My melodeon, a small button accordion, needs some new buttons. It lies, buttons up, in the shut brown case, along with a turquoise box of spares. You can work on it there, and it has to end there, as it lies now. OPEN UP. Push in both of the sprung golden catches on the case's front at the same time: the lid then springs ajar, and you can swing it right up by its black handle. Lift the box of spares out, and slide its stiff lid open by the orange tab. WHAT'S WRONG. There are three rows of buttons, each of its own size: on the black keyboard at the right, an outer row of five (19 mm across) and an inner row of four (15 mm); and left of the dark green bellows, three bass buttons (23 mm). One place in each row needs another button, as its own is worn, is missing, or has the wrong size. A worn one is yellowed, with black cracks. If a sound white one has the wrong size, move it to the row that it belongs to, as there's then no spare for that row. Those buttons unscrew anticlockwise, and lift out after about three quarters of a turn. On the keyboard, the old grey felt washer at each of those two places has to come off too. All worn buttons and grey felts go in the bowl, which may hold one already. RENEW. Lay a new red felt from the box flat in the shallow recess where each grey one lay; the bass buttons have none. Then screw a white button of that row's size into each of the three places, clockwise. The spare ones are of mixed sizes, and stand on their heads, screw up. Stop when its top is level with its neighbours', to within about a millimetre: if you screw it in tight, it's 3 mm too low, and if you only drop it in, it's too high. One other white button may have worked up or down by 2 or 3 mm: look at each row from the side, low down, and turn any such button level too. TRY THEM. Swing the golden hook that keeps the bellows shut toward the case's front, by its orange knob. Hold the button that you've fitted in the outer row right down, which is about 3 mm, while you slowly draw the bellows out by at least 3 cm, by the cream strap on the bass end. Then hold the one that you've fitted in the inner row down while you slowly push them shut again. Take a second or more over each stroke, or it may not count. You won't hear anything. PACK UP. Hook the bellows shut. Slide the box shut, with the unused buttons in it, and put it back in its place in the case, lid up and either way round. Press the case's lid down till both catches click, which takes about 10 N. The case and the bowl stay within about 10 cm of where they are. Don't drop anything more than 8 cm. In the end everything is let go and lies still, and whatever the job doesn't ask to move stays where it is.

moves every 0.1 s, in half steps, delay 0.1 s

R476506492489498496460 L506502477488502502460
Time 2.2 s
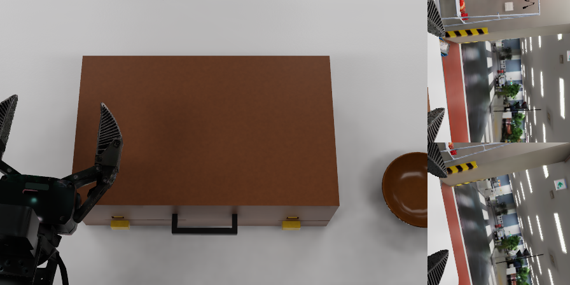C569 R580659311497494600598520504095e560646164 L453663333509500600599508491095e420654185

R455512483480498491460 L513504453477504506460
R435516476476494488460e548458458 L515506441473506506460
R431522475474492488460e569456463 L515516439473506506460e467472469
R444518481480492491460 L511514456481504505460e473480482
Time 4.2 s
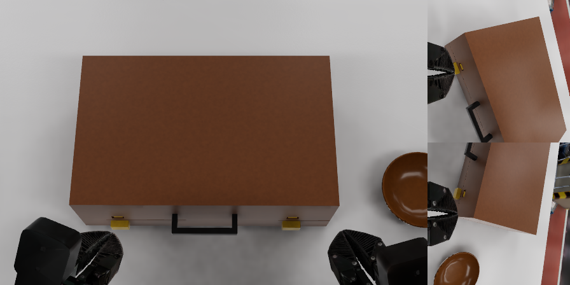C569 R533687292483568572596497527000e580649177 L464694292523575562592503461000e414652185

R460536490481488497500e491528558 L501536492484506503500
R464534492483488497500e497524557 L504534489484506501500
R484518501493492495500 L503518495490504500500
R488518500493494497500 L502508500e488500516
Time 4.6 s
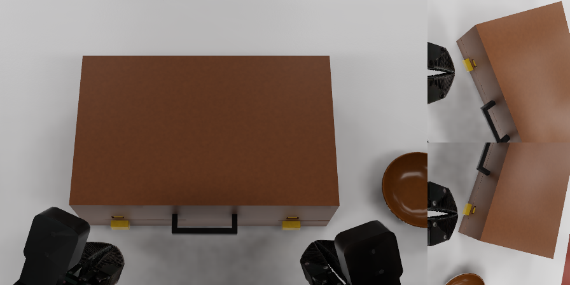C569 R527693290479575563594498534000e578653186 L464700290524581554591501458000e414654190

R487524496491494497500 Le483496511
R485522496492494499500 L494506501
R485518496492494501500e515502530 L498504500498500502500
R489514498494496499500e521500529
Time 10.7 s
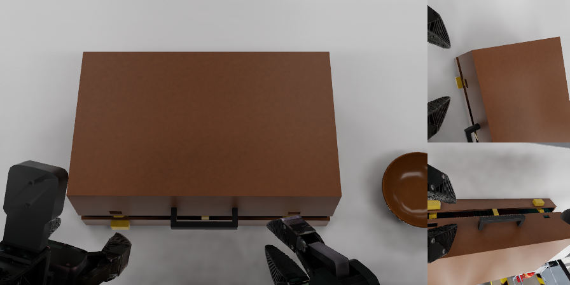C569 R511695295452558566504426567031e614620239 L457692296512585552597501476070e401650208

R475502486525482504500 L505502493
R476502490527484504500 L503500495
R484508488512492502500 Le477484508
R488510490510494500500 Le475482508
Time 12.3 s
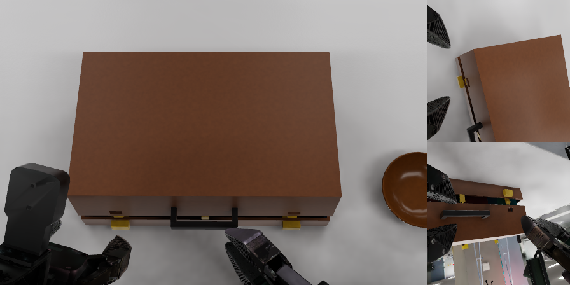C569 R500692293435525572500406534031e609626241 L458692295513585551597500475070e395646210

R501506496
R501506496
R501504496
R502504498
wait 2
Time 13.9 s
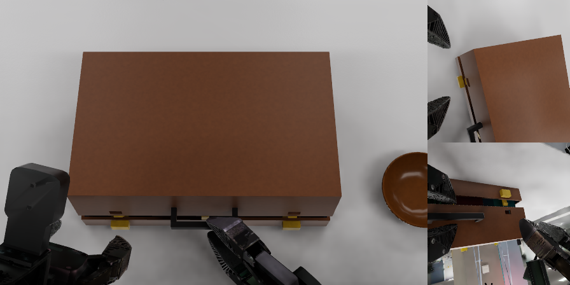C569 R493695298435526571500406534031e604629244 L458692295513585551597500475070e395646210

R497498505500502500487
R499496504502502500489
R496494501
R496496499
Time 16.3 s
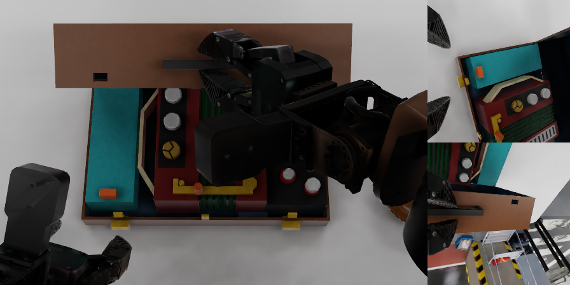C569 R493653336444557560499427569018e603607262 L458692295513585551597500475070e395646210

R505482568489504498500
R505488568489504498500e470496525
R504492574488504498500e464498528
R505496568489504498500
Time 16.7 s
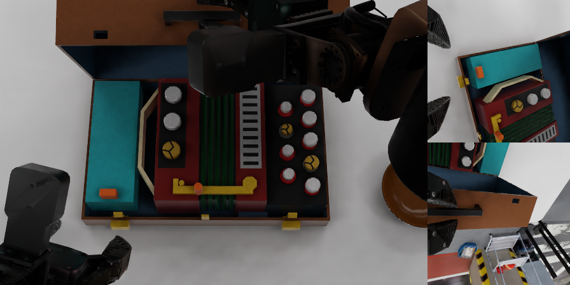C569 R492649351446564555499434575018e596604268 L458692295513585551597500475070e395646210

R505502568489504498500
R505506572488504498500
R506508564488504498500
R506514564489504496500
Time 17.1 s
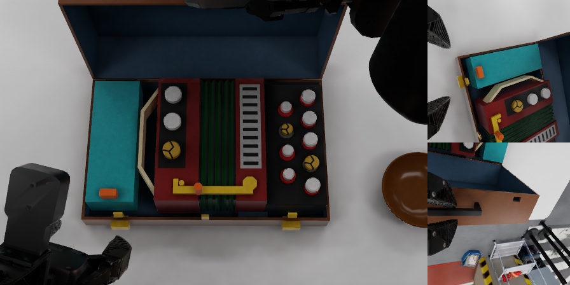C569 R492650362447568551499440580018e589603273 L458692295513585551597500475070e395646210

R505518570487504496500
R506516552491504497500
R508514535493502497500
R505512532493502497500
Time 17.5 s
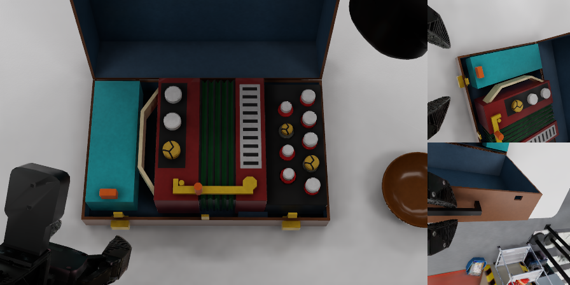C569 R492652373449572547499445584018e581601277 L458692295513585551597500475070e395646210

R505510521
R506504509
R512492496500500500512
R518484489500500500512
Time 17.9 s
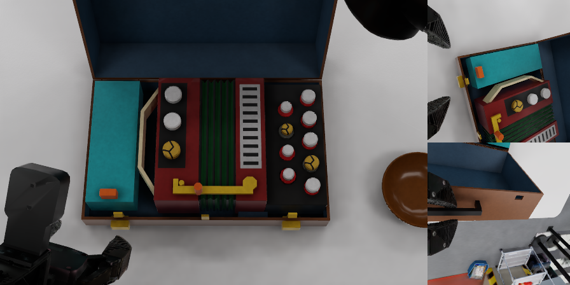C569 R493653375450574545500447585020e579600278 L458692295513585551597500475070e395646210

R524472484500500500510
R521464480
R520464485
R518470485
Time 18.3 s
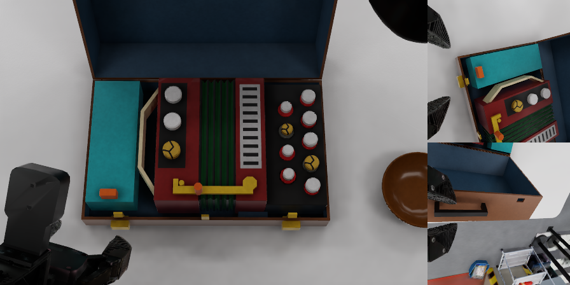C569 R497648372450574545500447585029e583599277 L458692295513585551597500475070e395646210

R511482492
R504492497e504506497
Re500510498
hold
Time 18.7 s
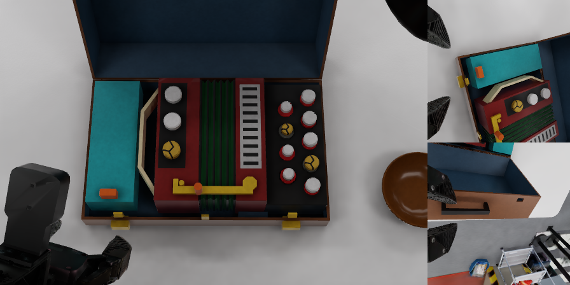C569 R499645371450573546500447585029e586598276 L458692295513585551597500475070e395646210

hold
hold
hold
R507504479498500500540 L503502508500496500500
R515508455494500501540 L504504514502490500500
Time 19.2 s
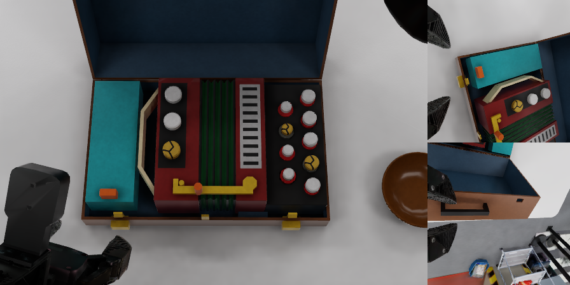C569 R499645370450574545500448585034e586599275 L458692295513585552597500475070e395646210

R521514440490500502537 L509510521502484498500
R520518434488498502519 L510514527504480499500
R515518443490498502508 L510512525502484500500
R517520445492500501500 L512514522502486498500
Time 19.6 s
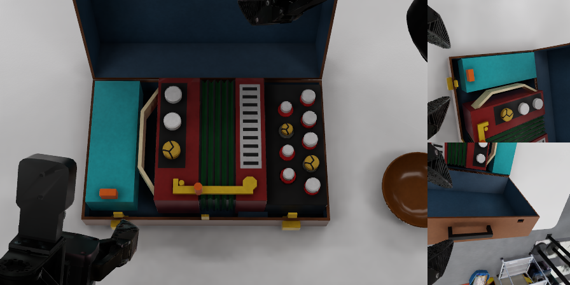C569 R502648358449576540500453589074e593600271 L459694300507583555599501486070e401650210

R518522438490500502500 L509516529504482497500
R520524436490500502500 L510520525502482498500
R520524438490500504500 L507518519500488500500
R520528436488498504500 L504518515500494500500
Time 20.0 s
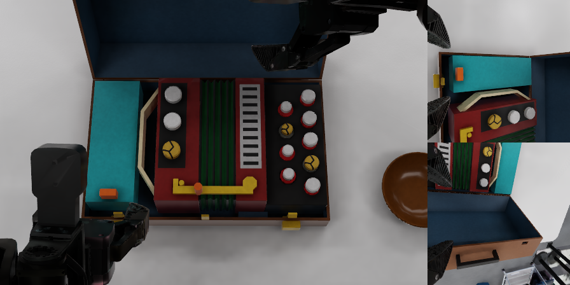C569 R506653344447578534500461592075e601601266 L461697305501582557600500498070e407654211

R520528438488500502500 L502518512
R520528438490500502500e527520467 L501514508500496500500
R520530436490500502500e527522465 L501510506
R520534436488500502500 L503510506
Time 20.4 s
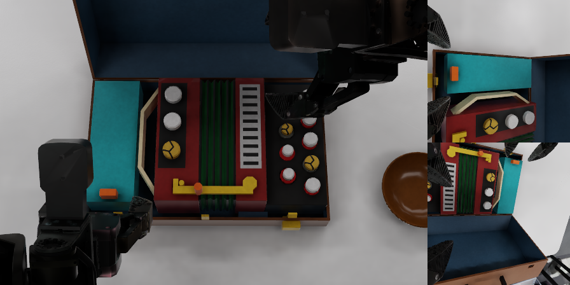C569 R510659331446580527500468595075e607604259 L461700307500582557600500500070e409655212

R518532438488498502500 L501508506
R520532438490500502500 L501508504
R519532440490500502500 L501508504
R519534440488500502500 L501510504
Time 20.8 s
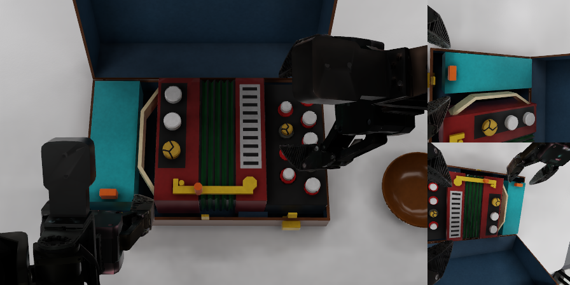C569 R513665320445581521500475597075e612606253 L461701308500582557600500500070e409655212

R519536440488500502500 L501512506
R519536440490500502500 L499514506e511506494
R517540441490498502500 L501512504e513506494
R518544438488498500500 L498510502
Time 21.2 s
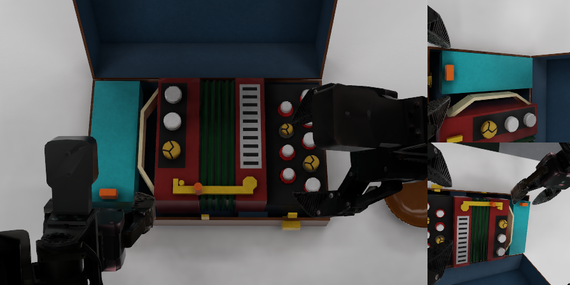C569 R517671309444581515500482598075e616606246 L462703309500582557600500500070e410655212

R519544440488500500500 L498508500
R517546445488500502500e513512466 L498506500500498500479
R515550445488500502500e511514466 L500504500500498500479
R514546449488500502500 L502504498500500500483
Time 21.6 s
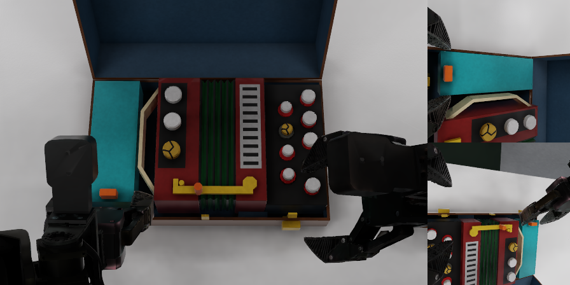C569 R521681296443582507500491600075e619607240 L461704310500582558600500501064e411656212

R509528470494500501500 L501504496500500500486
R509528478494500499500 L501504496498500500486
R507530481 L499504496498500500486
R509532480494500501500 L500504498
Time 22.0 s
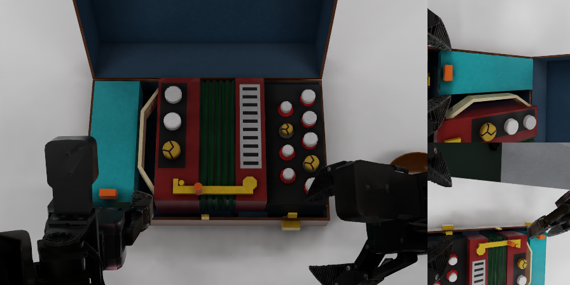C569 R522687291443582503499495600075e620608237 L461704310499582557600500501064e411656212

R507526483
R508522489496502499500
R506518489
R507516493496500501500
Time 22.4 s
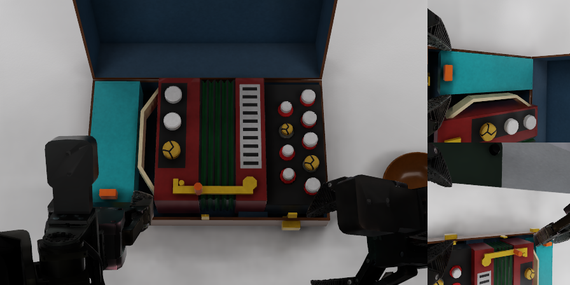C569 R523690288443582502499498600075e620609235 L461704310499582558600500501064e411656212

R507516491
R507516493
R505516491
R503510495
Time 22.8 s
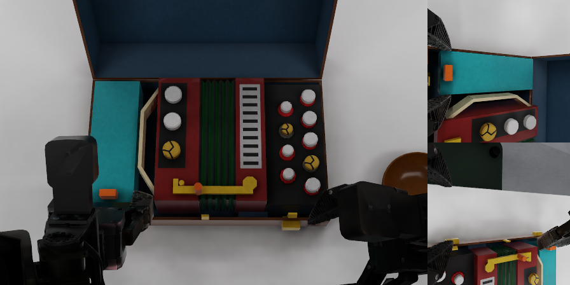C569 R523693286442582500499499600075e621610235 L461704310499582558600500501064e412656212

R504506499 Le509504494
R504502501 Le509504494
R504502501 L500504498
R504502501 L500504498
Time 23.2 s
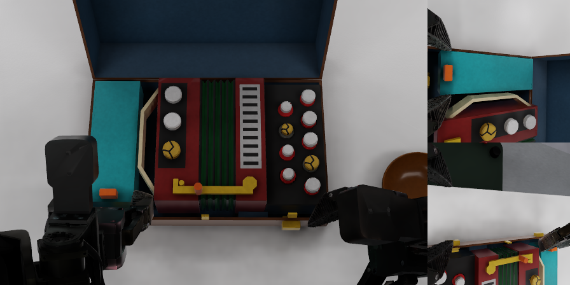C569 R523694286442582500499499600075e621610234 L461704310500582558600500501064e412656211

L500504498
L500504498
L500504498
L500504498
L500504498
L500492498
L500482498
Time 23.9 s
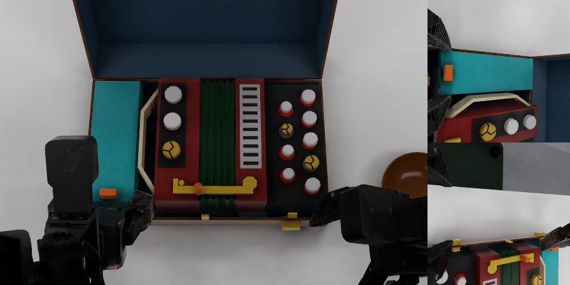C569 R524694286442582500499499600075e621610234 L461704310500582557600500501064e412656211

L500466500
L499452506
L500454510
L500462510
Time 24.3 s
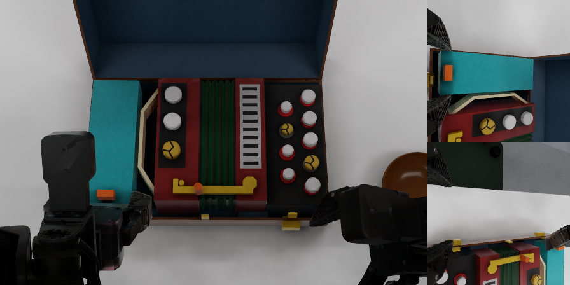C569 R524694286442582500499499600075e621610234 L461699308499583556600500501064e413656213

L495472509504504499490
L489480510504508499490
L477480510502510502490e477490510
L473476510502514502490e468484513
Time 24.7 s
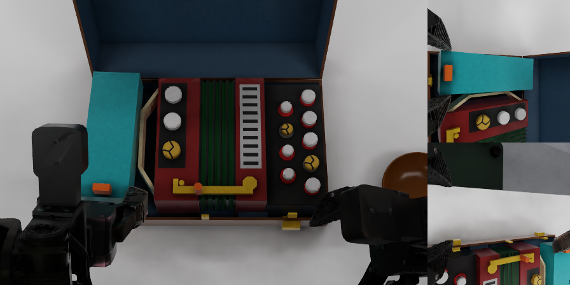C569 R524694286442582500499499600075e621610234 L461695309502583556600500496064e411655214

L466470514502520500490
L458468515502524502490
L451466520504524501490
L454468517504524501490e418438521
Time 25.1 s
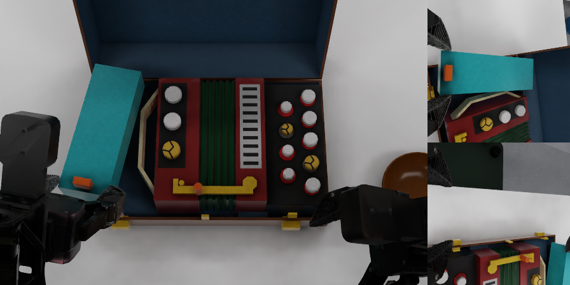C569 R524694286442582500499499600075e621610234 L454690310514582555597499477064e399648218

L459466513502522502490e418432521
L469466509503524504490
L483466505502526502490
L488464504504526501490e446436517
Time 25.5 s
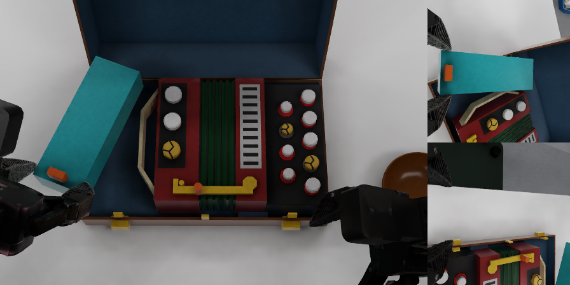C569 R524694286442582500499499600075e621610234 L449685310524583551592499460064e386637222

L502464500504526501490e448432516
L509470494503528504490
L520474489502528502490
L519472491504526501490e472450513
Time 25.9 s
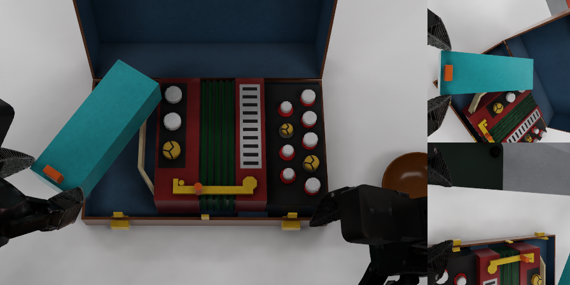C569 R524694286442582500499499600075e621610234 L450680308532583546583499444064e379628224

L522476486504528499490e470444513
L520480487502528502490
L526484484502528502490
L526482486504528499490
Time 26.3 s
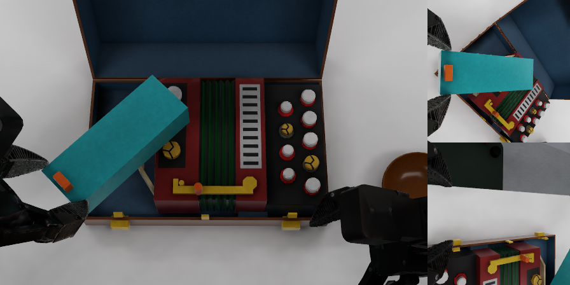C569 R524694286442582500499499600075e621610234 L455677305541583539570499429064e375620227

L528486483502528500490e485464510
L526488484502528500490e490470514
L526490484504528499490
L527494481504528499490
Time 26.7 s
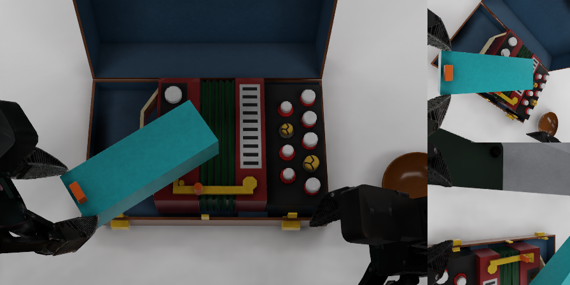C569 R524694286442582500499499600075e621610234 L460675301548582530555499416064e373615229

L529498479502528500490
L529498481502528500490
L528500483502528500490
L527504481502528500490
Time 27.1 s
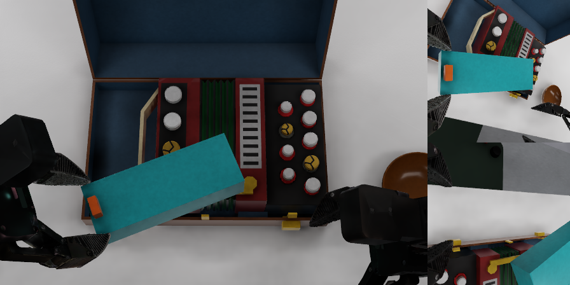C569 R524694286442582500499499600075e621610234 L466676296554582519534499406064e373613231

L527508481502528500490
L527510481502530500490
L528516483502528500490
L528522483500524500490
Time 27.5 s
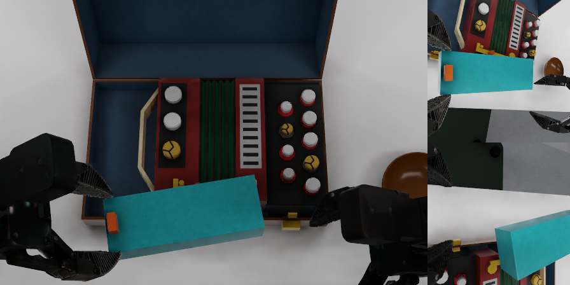C569 R524694286442582500499499600075e621610234 L470678292556582509516500401064e374614233

L527534481500520500490
L528542483502516498490
L524552484500512498490
L518552485500506500490
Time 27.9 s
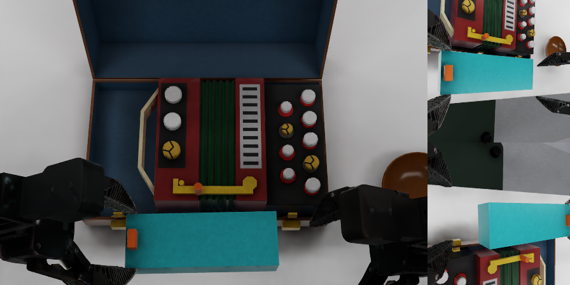C569 R524694286442582500499499600075e621610234 L475687288557582502502500400064e377618234

L514542488500504500490
L513534492
L510528496
L508522497
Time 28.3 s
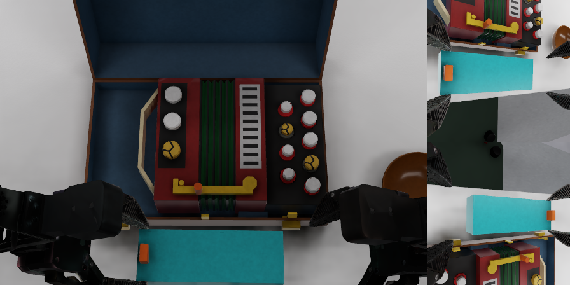C569 R524694286442582500499499600075e621610234 L477696286557582500501500400064e378621234

L508518499
L508514499
L506512501
L504510501
